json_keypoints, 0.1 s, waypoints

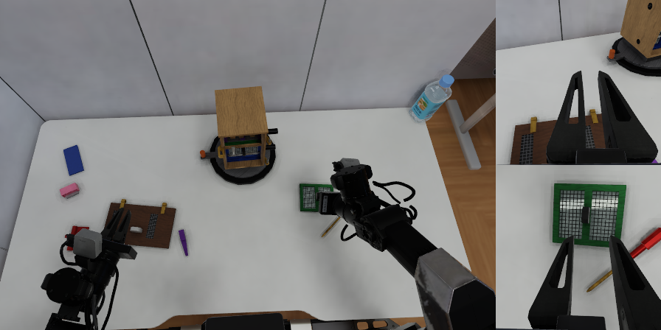R 340 -226 97, 53 10 -84, -3 -99 -14, 31. L 292 252 177, 95 -29 -10, -29 -96 1, 16. Camera 72 -12 879, 42 -1 -91, -5 -100 -1
{"right": {"points": [276.4, -237.8, 198.0, 341.1, -200.4, 100.7, 339.6, -250.6, 93.6]}, "left": {"points": [178.1, 286.2, 189.4, 287.4, 234.8, 177.5, 297.5, 268.9, 177.2]}}

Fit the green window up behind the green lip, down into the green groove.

{"right": {"points": [301.9, -225.6, 193.0, 354.5, -191.6, 87.4, 351.7, -243.3, 82.2]}, "left": {"points": [174.5, 290.9, 192.6, 284.2, 240.4, 181.2, 294.2, 274.7, 181.0]}}
